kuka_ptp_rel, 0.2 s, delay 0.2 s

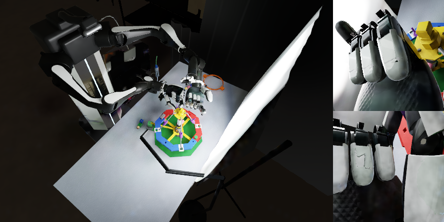R joints -22 -130 88 -107 -67 -52, 461 169 178, 69 -52 -51, -61 -79 -3, 14, tips 39 87 65, 40 49 70, 23 74 8, 39 72 -5, 53 72 -17. L joints -4 -64 92 -41 49 -73, 623 168 360, 96 -16 23, 10 -57 -82, 40, tips 29 -105 73, 31 -40 76, 20 -74 9, 32 -73 -5, 47 -73 -20. Camera 792 -290 1024, -36 40 -84, 74 67 0

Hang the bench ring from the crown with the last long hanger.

R: PTP_REL {A1 -0.36, A2 -0.19, A3 0.38, A4 -0.37, A5 0.05, A6 0.34}
R: GRIP(0.0)
L: GRIP(45.4)
